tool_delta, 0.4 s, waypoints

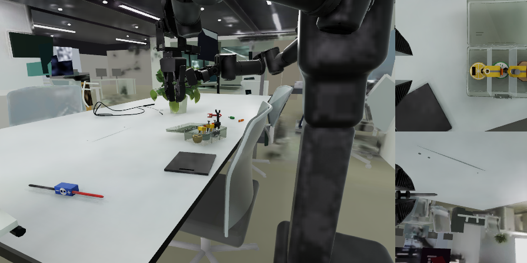R -146 76 1076, -93 31 -20, -29 -95 -11, 11. L -82 104 797, 2 100 2, 73 -1 -68, 32. Camera 297, 0 28 96, 100 1 0

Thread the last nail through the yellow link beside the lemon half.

R560523500493514469489 L500500500500500500501
